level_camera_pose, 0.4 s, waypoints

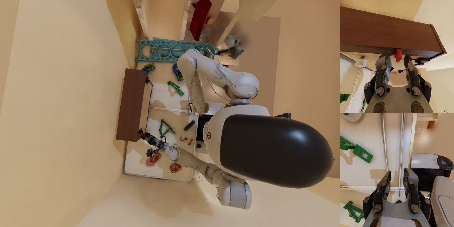R 210 1110 172, 4 91 41, 100 0 -9, 33. L -188 991 -130, -87 -10 49, -1 -98 -22, 32. Camera 1189, 0 100 4, 100 0 0
R553777293504591541600500491033 L453748218413490549499402478032

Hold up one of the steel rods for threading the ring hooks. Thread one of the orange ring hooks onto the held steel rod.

R555779294505591541599500488033 L453748218413490549499402478034
